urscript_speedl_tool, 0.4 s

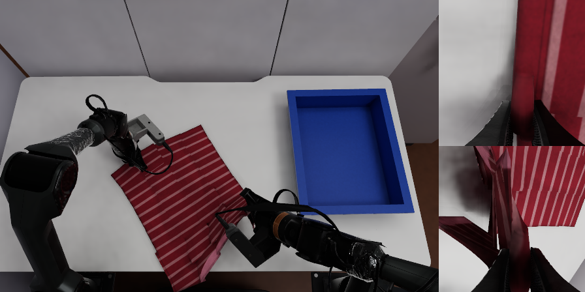R 71 780 159, -41 82 40, -61 -57 55, 12. L -253 930 346, -2 100 -1, 68 1 -74, 12. Camera 951, 0 93 38, 100 0 0

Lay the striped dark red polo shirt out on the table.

speedl(in_tool([-0.079, -0.060, 0.097, 0.20, -0.01, 0.04]), a=5) # right
rq_move(255) # right
speedl(in_tool([-0.018, -0.046, 0.004, 0.00, 0.00, -0.05]), a=5) # left
rq_move(255) # left
